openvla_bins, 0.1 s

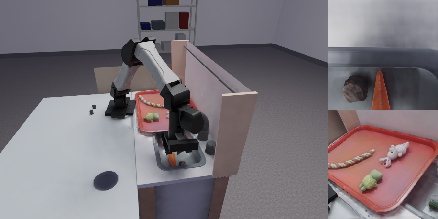R 31 164 768, -3 93 36, -98 4 -19, 41. Camera 524, 0 -86 -51

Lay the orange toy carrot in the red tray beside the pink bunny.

128 131 129 129 128 128 147
